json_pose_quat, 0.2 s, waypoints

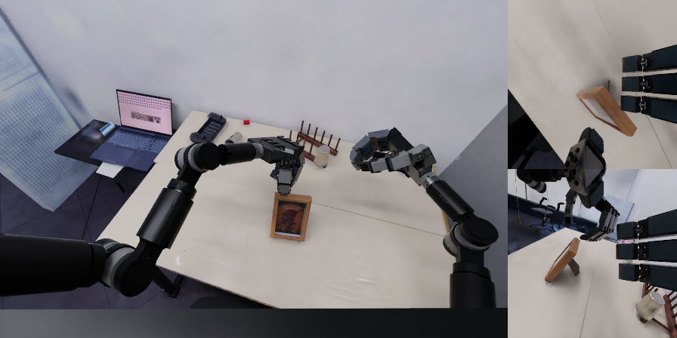R 510 -310 295, -21 86 -46, -85 7 53, 51, tips -112 -62 133, -114 -119 136, -90 -137 134, -67 -158 127. L 484 -97 210, -48 12 -87, 86 -14 -49, 61, tips -112 60 135, -120 127 137, -97 148 135, -72 166 128. Base. Camera 40 1 812, 65 -1 -76, 0 -100 1
{"right": {"position": [0.510, -0.310, 0.295], "rotation": [0.179, -0.473, 0.710, 0.490], "gripper": 0.051, "thumb": [-0.112, -0.062, 0.133], "index": [-0.114, -0.119, 0.136], "middle": [-0.090, -0.137, 0.134], "ring": [-0.067, -0.158, 0.127]}, "left": {"position": [0.484, -0.097, 0.210], "rotation": [0.207, -0.739, -0.624, 0.148], "gripper": 0.061, "thumb": [-0.112, 0.060, 0.135], "index": [-0.120, 0.127, 0.137], "middle": [-0.097, 0.148, 0.135], "ring": [-0.072, 0.166, 0.128]}, "base": [0.000, 0.000, 0.000]}

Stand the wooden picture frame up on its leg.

{"right": {"position": [0.511, -0.311, 0.295], "rotation": [0.178, -0.473, 0.710, 0.490], "gripper": 0.050, "middle": [-0.090, -0.138, 0.134]}, "left": {"position": [0.483, -0.088, 0.216], "rotation": [0.207, -0.739, -0.624, 0.146], "gripper": 0.060, "thumb": [-0.112, 0.061, 0.134], "index": [-0.119, 0.127, 0.137], "middle": [-0.098, 0.149, 0.135], "ring": [-0.072, 0.167, 0.128]}}
